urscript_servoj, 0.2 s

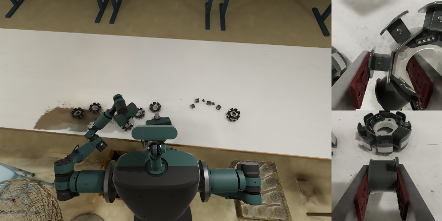R joints 134 -129 39 71 -42 -77 -136, 451 28 41, 77 15 -63, 18 -98 0, 20. L joints -150 -93 137 -103 -37 125 70, 410 206 43, -6 -7 -100, -71 71 -1, 30. Camera -111 -43 1155, 48 1 -88, -1 -100 -1
servoj([2.3433, -2.2476, 0.6827, 1.2471, -0.7250, -1.3511, -2.3791]) # right
rq_move(196) # right
servoj([-2.6188, -1.6161, 2.3957, -1.7904, -0.6518, 2.1770, 1.2193]) # left
rq_move(167) # left

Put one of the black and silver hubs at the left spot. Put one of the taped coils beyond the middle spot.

servoj([2.3299, -2.2318, 0.6722, 1.2159, -0.7367, -1.3192, -2.3468]) # right
rq_move(255) # right
servoj([-2.5823, -1.6044, 2.4249, -1.7818, -0.6362, 2.1375, 1.2637]) # left
rq_move(255) # left
